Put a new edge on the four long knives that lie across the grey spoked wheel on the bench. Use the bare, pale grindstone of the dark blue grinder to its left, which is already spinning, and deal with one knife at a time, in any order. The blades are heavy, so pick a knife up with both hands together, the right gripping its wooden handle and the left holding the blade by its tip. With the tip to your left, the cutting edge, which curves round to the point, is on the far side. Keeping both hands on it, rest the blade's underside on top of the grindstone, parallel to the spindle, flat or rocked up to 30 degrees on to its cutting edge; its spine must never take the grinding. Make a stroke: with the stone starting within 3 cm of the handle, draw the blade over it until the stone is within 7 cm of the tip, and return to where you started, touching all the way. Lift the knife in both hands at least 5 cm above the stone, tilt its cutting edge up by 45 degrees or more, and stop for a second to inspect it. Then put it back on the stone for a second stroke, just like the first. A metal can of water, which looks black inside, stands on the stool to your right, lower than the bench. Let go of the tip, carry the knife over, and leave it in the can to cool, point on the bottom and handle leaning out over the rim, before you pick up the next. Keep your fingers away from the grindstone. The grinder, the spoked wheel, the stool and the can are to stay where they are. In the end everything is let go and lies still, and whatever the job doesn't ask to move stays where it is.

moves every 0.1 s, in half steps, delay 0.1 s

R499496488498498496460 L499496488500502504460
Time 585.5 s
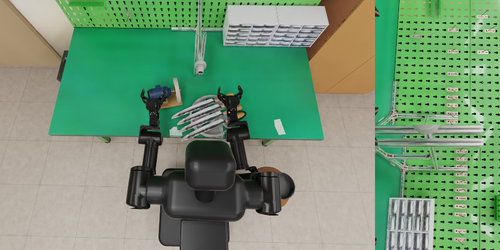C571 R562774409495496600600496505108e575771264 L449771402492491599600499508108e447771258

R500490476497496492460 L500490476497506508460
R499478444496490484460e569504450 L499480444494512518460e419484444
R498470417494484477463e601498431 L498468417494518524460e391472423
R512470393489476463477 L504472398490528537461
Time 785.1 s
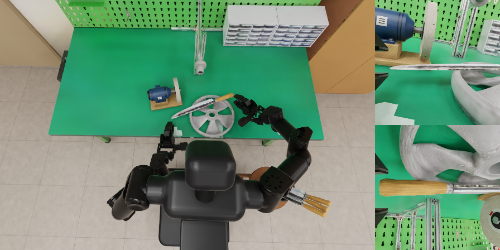C571 R576804398438534570482406530046e623729296 L474809356513528595517594470029e426762234

hold
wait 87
R498502504 L501502506
R495506510 L503504512
R486514521 L507510529
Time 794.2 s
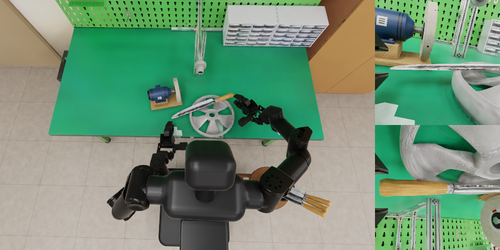C571 R576804399438534570482406530046e620730298 L474809357513528595517594470029e427763236

R479518528 L510514541
R471520531 L511514551
R469522533 L511514553
R471520529 L510512545
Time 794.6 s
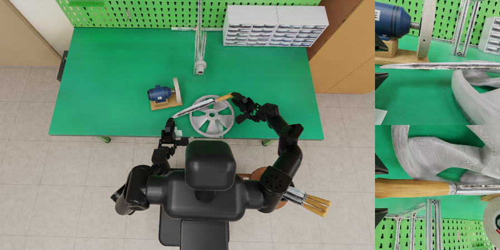C571 R572808406438534570482406530046e611733303 L476813366513528595517594470029e430765241

R475516526 L507508537
R484510517 L506506525
R489508511 L504504516
R496506504500500500460 L503502506500502498471
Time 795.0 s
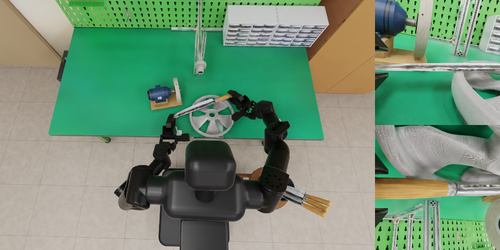C571 R568810409438534570482406530046e599737307 L476814371513528595517594470029e432767246

R498504502500500500460 L504500502500502498471
R500502500500500500464 L500500500500500500481
R502502500500500498469e510498497
R502502500500500498469e512496497 L500496502
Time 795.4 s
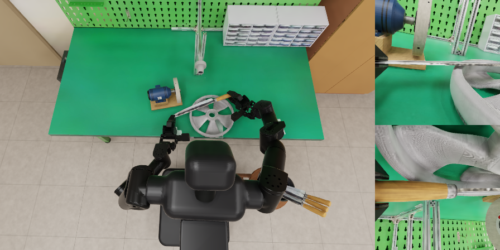C571 R567810409438534571483406530031e596739308 L477815371514528595517594470004e432767247

R502500500500498498469
L502496502
Re508500497
Re510500497
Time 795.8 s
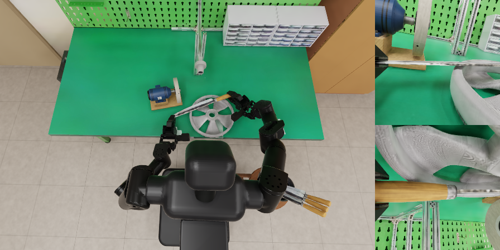C571 R568810409438535570482406530031e596738308 L477814371514528595518594470004e432767247

Re510500497
hold
R502484500 L500488500502500502497
R502472500 L500478500504500502497
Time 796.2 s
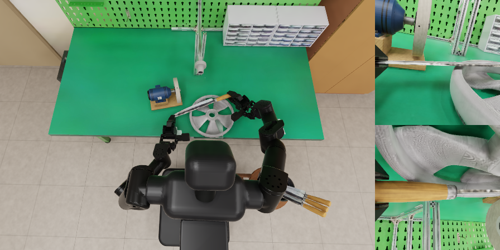C571 R567810410438535570482406530031e601736307 L477814371513528595517594470004e432767246

R500438498e609436478 L498446498512500503497
R496412496 L494420497516500505497
R463394485500504504490 L456400496515504507498
R431396469496508504490 L418394494511508509498
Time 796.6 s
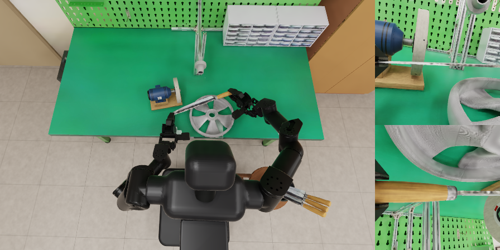C571 R566797409440536571482407531031e617726303 L475799371514520597514597478003e425763244

R400408454493510505490 L384400493505510511498
R392418452493510507490 L376406492501510508498
R384434453491510507490 L368416498495512508498
R382440457489510507490 L365420503493512507498
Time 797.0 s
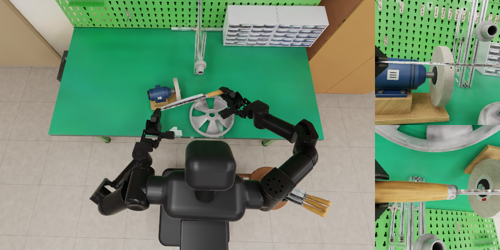C571 R545782400445538574487408538031e624719300 L452781370521521595509597477003e406748241

R379450483491510505490e461518530 L365430527495510510498
R377458509494508503490e437528546 L365444548495508508498
R395486552496504504490 L384476582497504506498
R414506586 L406500608
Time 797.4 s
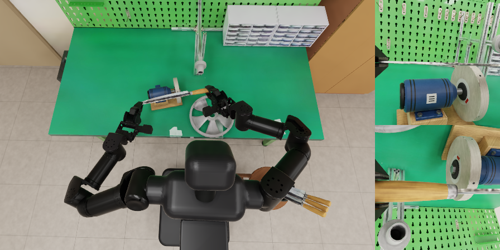C571 R523774402448541575492410543031e616722306 L428771379527525593505596472002e393733245

R446514583 L441508593
R464506561 L459500569
R481506536 L478500542
R488506523 L483500527
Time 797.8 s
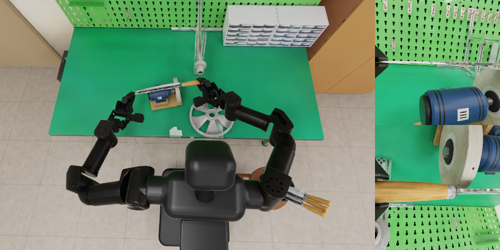C571 R515776415448540576492410543031e603724313 L420773393527525593504596473002e392733257

R495504510 L491500513
L493498505
L496498502
L496498502
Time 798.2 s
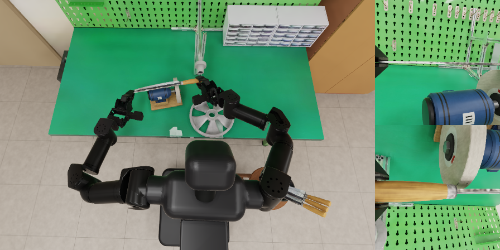C571 R515776417448540576492410543031e601724314 L419773394527525593504596473002e393734259

L496498502
L496498502
L496498502
L496498502
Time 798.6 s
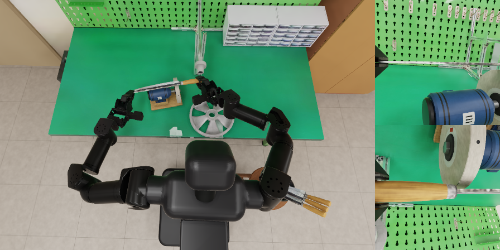C571 R515776416448541575492410543031e601724314 L419773394527525593504596473002e393734259

L496498502
hold
hold
hold
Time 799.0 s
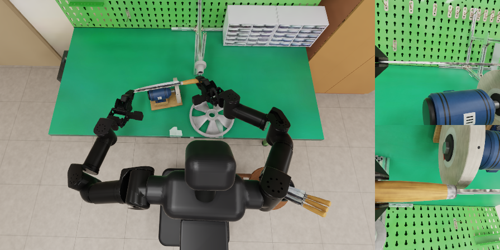C571 R515776416448541575492410543031e601724314 L419773394527525593504596473002e393734259

hold
R496510500 L494508497
R490518499 L494518495
R488522497 L500524496
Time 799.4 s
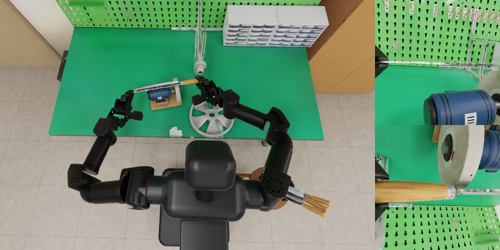C571 R513777416448540575492410543031e600725314 L418773394526525593504596473002e393735259

R492522495 L508524499
R490514497 L512518499
R486512495 L514516499
R495512493 L522516498
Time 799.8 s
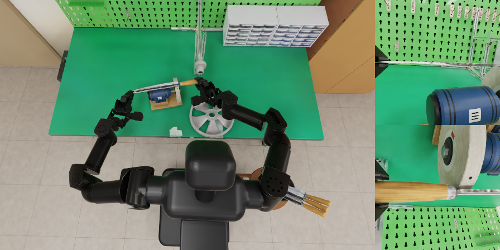C571 R513779417449540576492410542031e599726314 L418776395525524594504597474002e394736259

R503510494 L528516497
R520510496 L544516498
R534510499 L560516500496504498498
R552510505 L576516501496506496498
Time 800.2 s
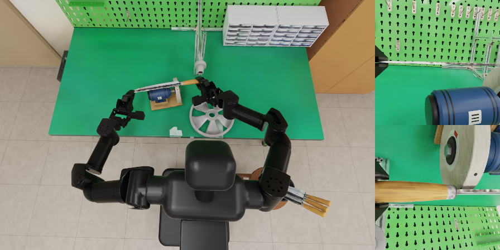C571 R517779418448539576493410542031e600725313 L421776397524524594504597474002e396739260

R564510508498500498490 L588518504496506496498
R571508511 L596518505496506496498
R575506511498500496490 L600516507498506496498
R550506507 L574516501498506496498
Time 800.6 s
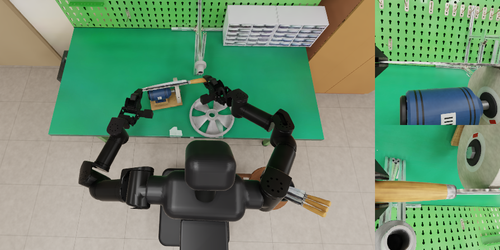C571 R530779420449540576492410542031e606724311 L434777399524524594505597474002e401744263

R548506506 L572514501496504496498
R556504507 L578516505
R550504507 L574514501498506496498
R548502506500500496490 L572514499498506496498
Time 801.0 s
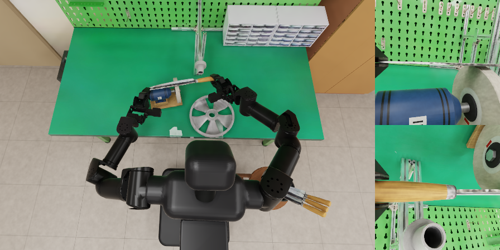C571 R540780422449541576491410543031e610722310 L444778401525523594506597475002e406749266

R553500509 L580514503496504496498
R546502506 L570514501496506496498
R546502506e511504489 L572512501498506496498
R553498509500498498490 L582512506
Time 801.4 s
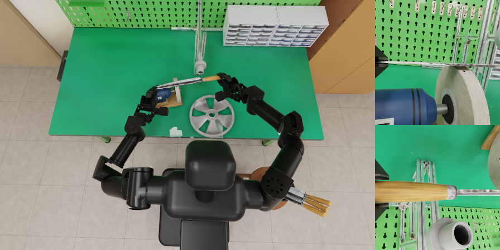C571 R549779424450541576489410542031e613721308 L453778403525523594507597475002e411753269

R545500508 L576512501496506496498
R543498508 L574510501496506496498
R549496509500498498490 L580510503
R557494511 L586510504498506496498
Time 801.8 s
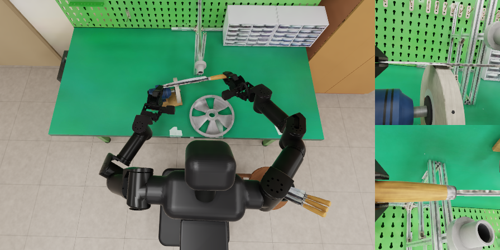C571 R561779426450542576489410543032e614721308 L465778406525523594508596475002e417757272

R545494510 L574510501498506496498
R526496504 L555510497
R514496503 L543510496
L529508493
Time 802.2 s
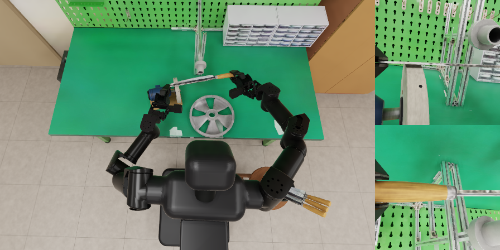C571 R568778428451543576488410543032e615720307 L472779407526522594509596475003e422759275

R496498500 L523508492
R484498497 L511508489
R474500496 L503510488
R459500492 L487510485
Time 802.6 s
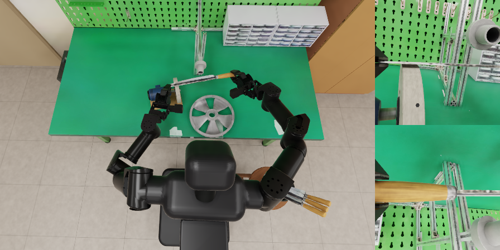C571 R568778428451543576488410543031e615720307 L472779407526522594509596475003e421759275

R447502489 L479510484
R431504484 L464510481496502502498
R417506480 L452510477
R408506477500496504490 L444508477
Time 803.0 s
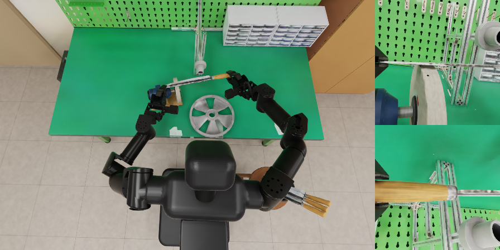C571 R559779427452543577488410542032e614721307 L463778405526522594508596475003e416756272

R406506475500496504490e484524500 L442510476498502502498
R432506480500494504490e488520499 L466510481
R430506479497494506490 L462510480496502502498
R422506479498496504490 L454508478496504502498
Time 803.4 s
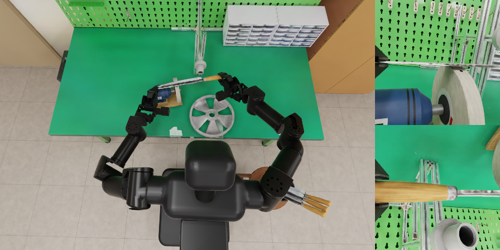C571 R548780424452542577489410543032e612724308 L452778402526523594508596475003e409752268

R430504479 L463510483
R430504479500496504490 L465512483
R422504479 L456510480
R428504477500494504490 L463512485
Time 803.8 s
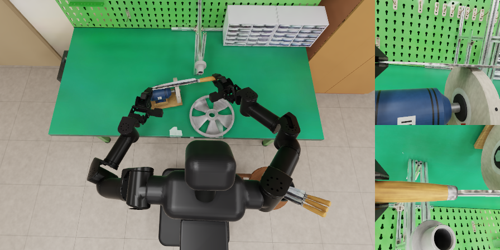C571 R537780422452542577491410543032e609725309 L441777400526523594507597475003e404748265

R430504477500494504490 L465512483496502504498
R426506477498496504490 L462510480
R428506477498494504490 L465512483
R436504478498494504490 L469512483
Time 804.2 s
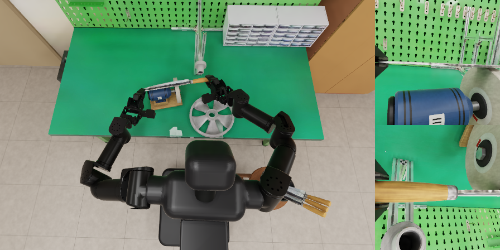C571 R527780420451541577492410543032e605727311 L432776399526524594505597474003e399743262

R440506478 L472512481
R438506476500494504490 L469512483
R454506480500494502490 L489514487496502502498
R461506482 L497514490
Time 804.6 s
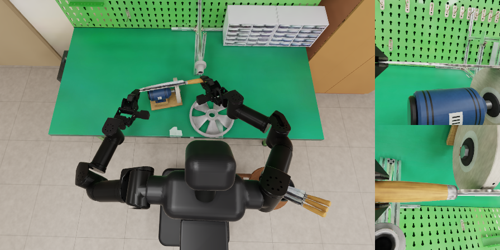C571 R521780419450540577492410542032e602728312 L426776397526524594504597474003e397740261

R461506482 L495514489
R460506480e486516499 L495514489
R462506480498496502490e488516497 L497514488
R466508481496496504490 L499512490
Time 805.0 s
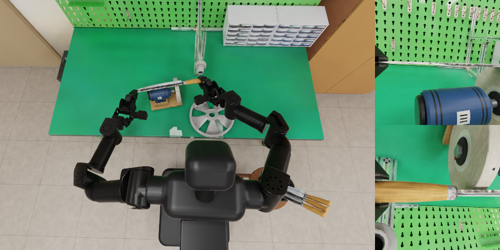C571 R518780419451540577492410542032e600729312 L423776396526524594504597474003e396739260

R465506483498494504490 L499512490
R467506483498494502490 L501514490
R469506483 L503514490
R475506484 L507516491
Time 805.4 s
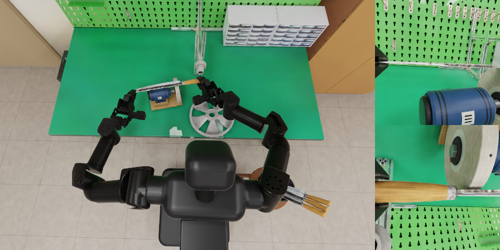C571 R516780418450540577492410542031e599730312 L421775396526524594504597474003e395738260

R479506484 L509516491
R481506486 L511514491
R483508486 L511514491
R485508487 L515516493
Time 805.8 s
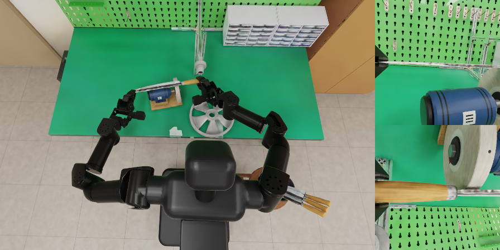C571 R516780418450540577492410542031e599730312 L421775396526524594504597474003e395738260

R485508487 L515514493
R485508487 L515514493
R485508487 L515512493
R485508487 L515512493
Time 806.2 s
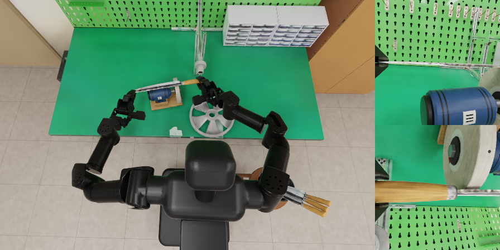C571 R516780418450540577492410542031e599730312 L421776396525524594504596474003e395738260

R485508487 L515512493
R485508487 L515512493
R485508487 L515512493
R485508487 L515512493
R485508487 L515512493
R479508486 L507512493
R475506484 L501512490
R471506483 L497512490
R469508483 L491510491
R466508481 L487510493
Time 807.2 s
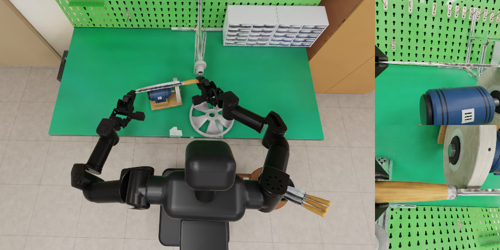C571 R515780418450540577492410542031e598730312 L420776395527524593504596474003e395737259

R468508481 L491510493
R475508484 L498510496
R481510484 L504510496
R481510484 L504508496
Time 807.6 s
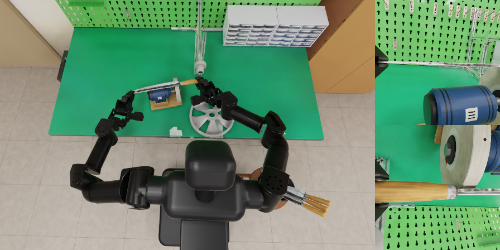C571 R514780418450540577492410542031e598730312 L419776395527524593504596474003e394736259

R483510484 L508508497
R483510484 L508510497
R485510485 L508508497
R485510487 L508508497
